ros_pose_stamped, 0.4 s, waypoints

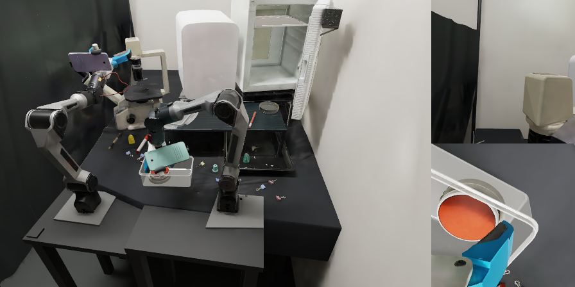R 135 15 47, 22 14 -97, -51 86 0, 88. L 517 265 416, 93 -4 37, -6 -100 5, 135. Camera -714 -240 786, 81 2 -58, 3 -100 1
right_pose: {position: {x: 0.1352, y: 0.0147, z: 0.0474}, orientation: {x: -0.261, y: 0.956, z: 0.037, w: 0.127}}
right_gripper: {position: 0.0879}
left_pose: {position: {x: 0.5174, y: 0.2647, z: 0.4165}, orientation: {x: 0.562, y: 0.004, z: 0.826, w: 0.042}}
left_gripper: {position: 0.1350}

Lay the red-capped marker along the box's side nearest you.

right_pose: {position: {x: 0.1497, y: 0.0381, z: 0.1153}, orientation: {x: -0.391, y: 0.906, z: 0.031, w: 0.158}}
right_gripper: {position: 0.0873}
left_pose: {position: {x: 0.4450, y: 0.3141, z: 0.4669}, orientation: {x: 0.534, y: 0.235, z: 0.757, w: 0.294}}
left_gripper: {position: 0.1092}
